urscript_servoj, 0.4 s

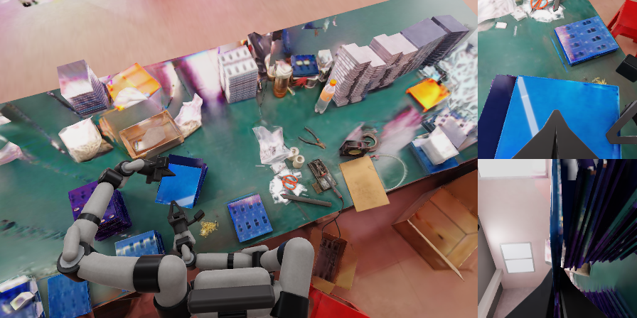R joints 6 -8 -85 -77 99 -66 -10, 339 244 196, 95 30 -7, -7 1 -100, 3. L joints -47 71 -51 -93 35 -12 -74, 427 226 308, -6 -74 -67, -100 8 0, 0. Camera 48 -16 1354, 38 -2 -92, -5 -100 0
servoj([0.1078, -0.1462, -1.4785, -1.3406, 1.7235, -1.1578, -0.1698]) # right
rq_move(246) # right
servoj([-0.8222, 1.2461, -0.8951, -1.6209, 0.6111, -0.2053, -1.2846]) # left
rq_move(255) # left

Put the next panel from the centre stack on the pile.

servoj([-0.0086, -0.1491, -1.5571, -1.4422, 1.6811, -1.2574, 0.0056]) # right
rq_move(255) # right
